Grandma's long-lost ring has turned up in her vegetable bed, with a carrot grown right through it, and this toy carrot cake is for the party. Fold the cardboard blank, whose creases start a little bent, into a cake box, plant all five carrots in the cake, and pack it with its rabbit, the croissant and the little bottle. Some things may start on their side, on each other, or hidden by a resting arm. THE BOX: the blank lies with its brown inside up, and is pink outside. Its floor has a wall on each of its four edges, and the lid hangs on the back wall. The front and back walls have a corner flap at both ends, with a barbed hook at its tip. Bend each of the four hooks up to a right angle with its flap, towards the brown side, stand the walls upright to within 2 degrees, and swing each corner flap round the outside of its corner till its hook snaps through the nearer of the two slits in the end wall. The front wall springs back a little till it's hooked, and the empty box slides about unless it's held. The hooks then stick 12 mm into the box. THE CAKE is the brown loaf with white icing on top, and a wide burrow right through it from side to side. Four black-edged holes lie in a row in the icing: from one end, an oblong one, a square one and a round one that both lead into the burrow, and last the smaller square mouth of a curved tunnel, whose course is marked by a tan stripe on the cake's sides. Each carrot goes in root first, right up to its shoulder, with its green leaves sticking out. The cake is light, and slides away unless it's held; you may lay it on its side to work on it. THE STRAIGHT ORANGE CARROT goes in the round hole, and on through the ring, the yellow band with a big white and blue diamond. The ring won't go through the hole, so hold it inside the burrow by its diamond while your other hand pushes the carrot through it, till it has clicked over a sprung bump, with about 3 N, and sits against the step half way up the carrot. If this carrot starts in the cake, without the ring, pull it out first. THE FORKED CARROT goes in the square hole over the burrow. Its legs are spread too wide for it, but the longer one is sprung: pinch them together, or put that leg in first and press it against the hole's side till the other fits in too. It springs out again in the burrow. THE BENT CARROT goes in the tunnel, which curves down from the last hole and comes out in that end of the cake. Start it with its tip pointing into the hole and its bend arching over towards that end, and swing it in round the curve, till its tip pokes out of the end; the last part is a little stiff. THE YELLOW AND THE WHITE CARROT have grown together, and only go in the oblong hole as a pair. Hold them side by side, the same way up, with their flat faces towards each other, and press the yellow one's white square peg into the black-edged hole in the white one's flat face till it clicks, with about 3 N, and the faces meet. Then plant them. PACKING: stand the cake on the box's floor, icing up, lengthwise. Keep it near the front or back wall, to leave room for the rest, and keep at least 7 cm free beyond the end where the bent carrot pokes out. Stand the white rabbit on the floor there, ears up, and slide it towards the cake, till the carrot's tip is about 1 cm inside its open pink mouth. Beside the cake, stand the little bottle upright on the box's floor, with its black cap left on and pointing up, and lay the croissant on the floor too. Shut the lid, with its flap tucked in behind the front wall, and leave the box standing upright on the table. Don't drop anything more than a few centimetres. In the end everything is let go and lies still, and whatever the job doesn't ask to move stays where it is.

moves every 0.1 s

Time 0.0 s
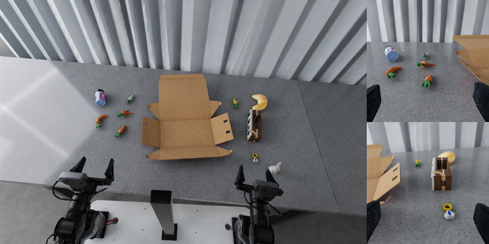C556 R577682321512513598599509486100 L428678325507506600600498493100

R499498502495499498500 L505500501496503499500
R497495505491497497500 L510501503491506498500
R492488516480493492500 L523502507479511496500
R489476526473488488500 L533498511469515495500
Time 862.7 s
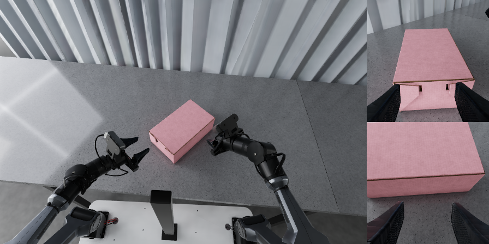C556 R536664346454568558577499563050 L469668337568528568570502429059

L496508505497497501500
L498507504497498501500
L498507503497498501500
L498507503497498501500
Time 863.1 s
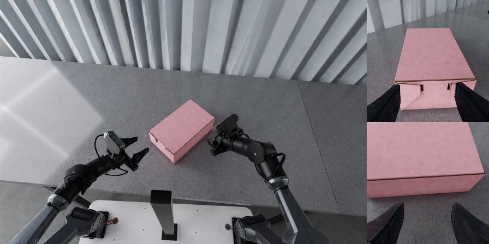C556 R536664346454568558577499563050 L468669337567528568571501430059

L498507503
L498507503
L498507503
L498507503
L498507503
L498507503
L499506503
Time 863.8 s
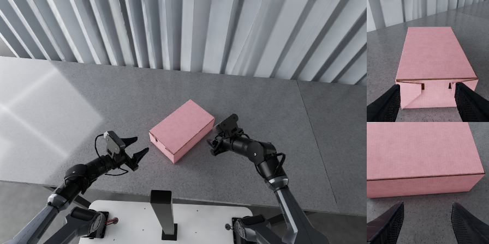C556 R536664346454568558577499563050 L468669338566530569572501430059

L499504502
L500502500
hold
hold
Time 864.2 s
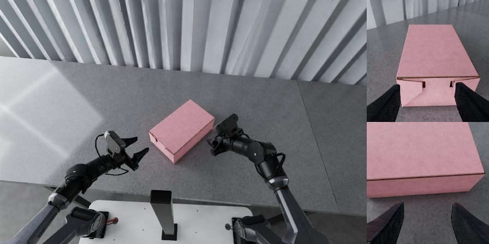C556 R536664346454568558577499563050 L468670338566531569572500431059

hold
hold
hold
hold
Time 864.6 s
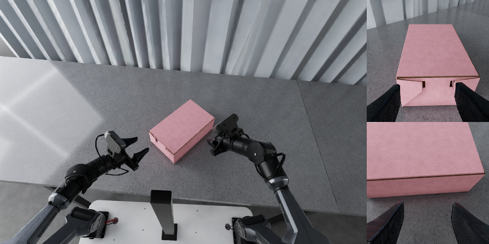C556 R536664346454568558577499563050 L468670338566531569572500431059

hold
hold
hold
hold
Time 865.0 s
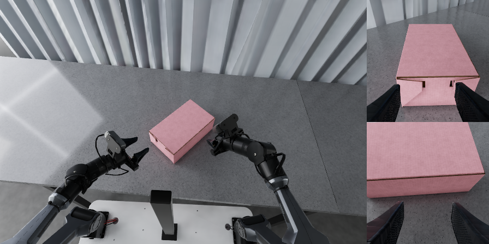C556 R536664346454568558577499563050 L468670338566531569572500431059

hold
hold
hold
hold
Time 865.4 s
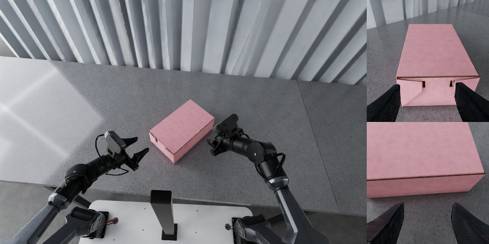C556 R536664346454568558577499563050 L468670338566531569572500431059

done
